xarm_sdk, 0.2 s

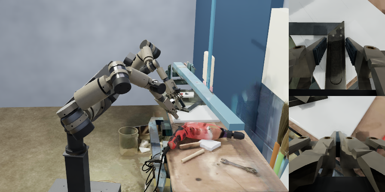R 653 -46 34, 47 45 -76, 69 -72 0, 0. L 682 101 39, 55 -27 -79, -45 -89 0, 36. Base. Camera 694 -1761 782, -12 93 -34, 99 13 0
right.set_servo_cartesian([652.7, -45.7, 33.8, -179.8, -40.3, 43.4])
right.set_gripper_position(0)
left.set_servo_cartesian([681.7, 101.0, 38.8, -179.7, -37.8, -26.9])
left.set_gripper_position(402)
base.move(0.0, 0.0, 0.0)

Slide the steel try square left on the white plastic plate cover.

right.set_servo_cartesian([652.6, -45.9, 33.8, -179.9, -40.2, 43.5])
left.set_servo_cartesian([680.6, 111.9, 39.2, -179.6, -37.8, -28.7])
left.set_gripper_position(229)
